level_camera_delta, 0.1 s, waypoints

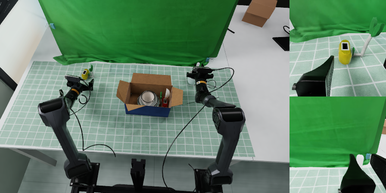R 332 780 684, 8 8 99, 100 -2 -7, 34. L -347 891 658, 17 34 93, 98 1 -18, 99. Camera 938, 2 85 52, 100 -3 0

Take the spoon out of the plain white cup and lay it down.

R507524496494504502501 L501500500500501499501
